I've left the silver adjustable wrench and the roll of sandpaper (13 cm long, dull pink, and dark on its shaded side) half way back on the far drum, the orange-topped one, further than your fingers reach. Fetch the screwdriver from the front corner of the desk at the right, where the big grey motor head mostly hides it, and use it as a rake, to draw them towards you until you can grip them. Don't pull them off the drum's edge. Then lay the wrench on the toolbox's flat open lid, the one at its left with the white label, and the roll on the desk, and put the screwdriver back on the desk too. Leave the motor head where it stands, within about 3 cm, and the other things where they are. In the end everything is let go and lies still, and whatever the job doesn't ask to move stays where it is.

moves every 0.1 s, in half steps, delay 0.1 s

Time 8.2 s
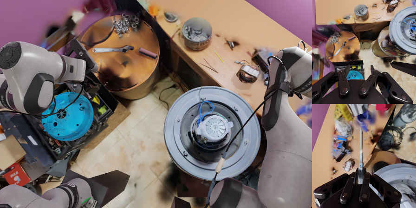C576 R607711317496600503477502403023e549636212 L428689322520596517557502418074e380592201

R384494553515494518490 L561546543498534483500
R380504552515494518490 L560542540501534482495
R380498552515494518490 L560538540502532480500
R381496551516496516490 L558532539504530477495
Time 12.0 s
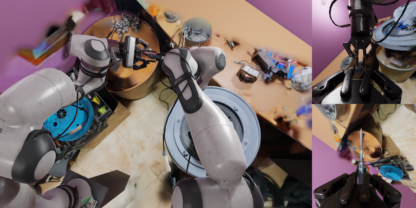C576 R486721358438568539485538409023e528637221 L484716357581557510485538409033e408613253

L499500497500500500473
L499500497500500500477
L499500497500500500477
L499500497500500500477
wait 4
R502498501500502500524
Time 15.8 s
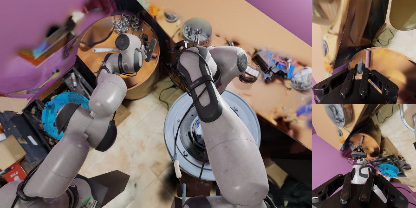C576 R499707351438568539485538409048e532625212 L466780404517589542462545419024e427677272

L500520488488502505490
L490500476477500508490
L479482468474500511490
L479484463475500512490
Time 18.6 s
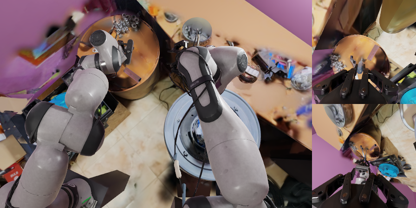C576 R499707351438568539485538409048e532625212 L431768387505596526482527405023e424646268

L417510584514476492490
L412514584514476492490
L415518579513478493490
L424518575512480495490
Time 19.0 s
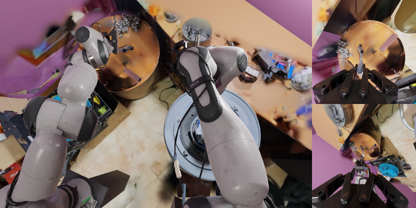C576 R499707351438568539485538409048e532625212 L411771405504593536501536407023e414657277

L449522559508486498490
L460530547505492498490
L477530529
L484522521
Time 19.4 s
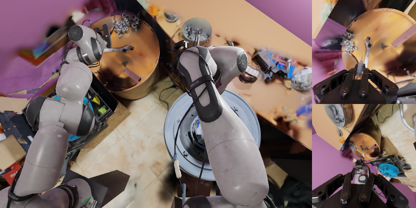C576 R499707351438568539485538409048e532625212 L400776416502591541510541409023e406670281

L497508510
L503500504
hold
hold
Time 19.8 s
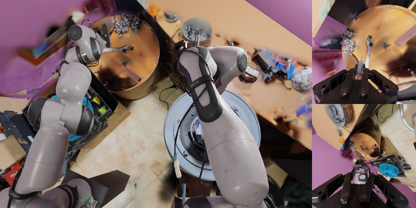C576 R499707351438568539485538409048e532625212 L399778418503591541510541409023e403676282

hold
L503516499
L505532498500502500490
L506540501
L504534505
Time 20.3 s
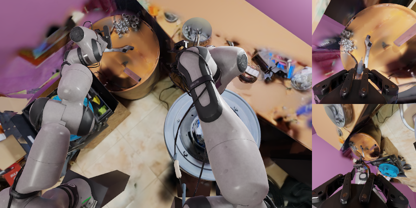C576 R499707351438568539485538409048e532625212 L400782417503591541510540409023e403678282

L502522505
L503518504
L504508480486502501490
L508500456471502502490
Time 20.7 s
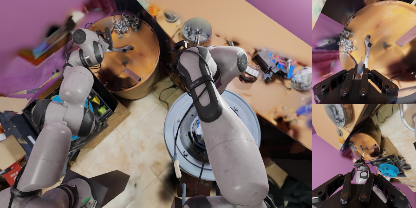C576 R499707351438568539485538409048e532625212 L400786418503591541509540409024e402682282

L511494438462500502490
L512498433462500502490
L507504449474500502490
L505508462483500502490
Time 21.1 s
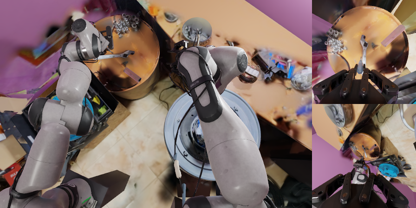C576 R499707351438568539485538409048e532625212 L402783408502598520508519402024e402678282

L503510479491500500490
L502512485
L501512487
L501512489
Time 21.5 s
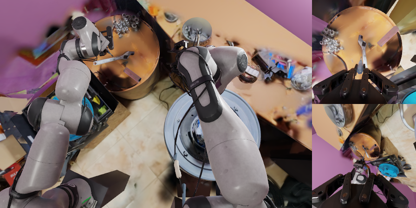C576 R499707351438568539485538409048e532625212 L402783405501599516508515402024e403676282

L501512489
L501512489
L501512489
L501512489
L501512489
L501512489
L501512489
L501512489
L501512489
L503512470
L504512447
L507512426
L509510422
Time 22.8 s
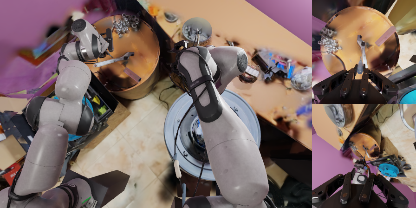C576 R499707351438568539485538409048e532625212 L403783400502599515508515401024e406669281

L506510428
L504510431
L505508446
L505508457
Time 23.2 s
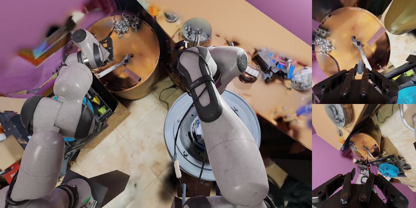C576 R499707351438568539485538409048e532625212 L404783388501599515508515401025e412656278

L503482481498502495490
L502454496500506488490
L509404509504512480490
L513374514508514473490
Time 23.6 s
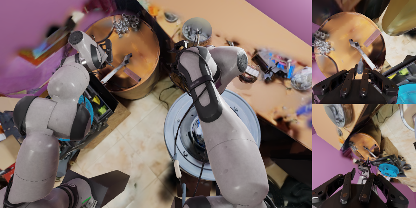C576 R499707351438568539485538409048e532625212 L405777385507599514506514401024e410648275

L545378493508516468490
L573396479507518467490
L602422469509516471490
L608434466509514471490
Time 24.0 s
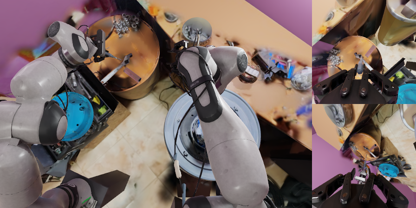C576 R499707351438568539485538409048e532625212 L417753382531594516497518402024e401631270

L611440461509514471490
L607438463508514473490
L607434463508512473490
L610436462508512473490
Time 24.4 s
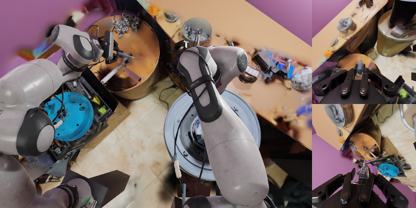C576 R499707351438568539485538409048e532625212 L442740374552584516491524403024e399621263

L608436461509514471490
L606436460508514473490
L598440463508512473490
L594444463507512474490
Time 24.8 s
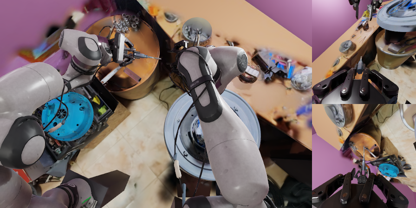C576 R499707351438568539485538409048e532625212 L466726365570571513486531406024e399616259

L575456468507510479490
L558462477504506484490
L537472486504504489490
L525480491504502493490
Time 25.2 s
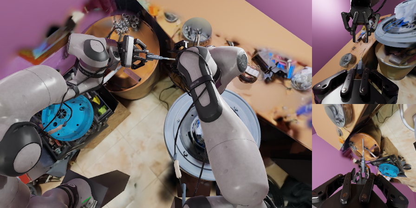C576 R499707351438568539485538409048e532625212 L482718358580560510484537408024e399614256

L505490498
L499496502
L495498504
L497498505
